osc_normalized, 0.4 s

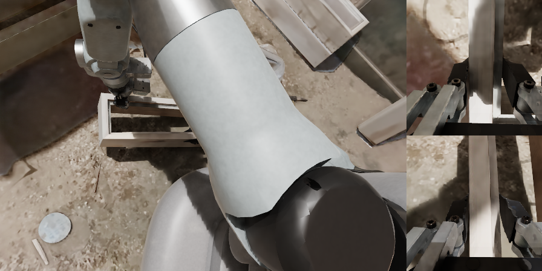R 263 220 140, -15 72 -67, 97 24 4, 30. L 319 437 169, 6 -13 -99, -97 -25 -3, 31. Camera -17 368 991, 32 -22 -92, 14 -95 28

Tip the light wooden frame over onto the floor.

[-0.017, 0.064, -0.129, -0.013, -0.006, 0.006, 1.00, -0.019, 0.070, -0.249, -0.145, -0.038, 0.003, 1.00]
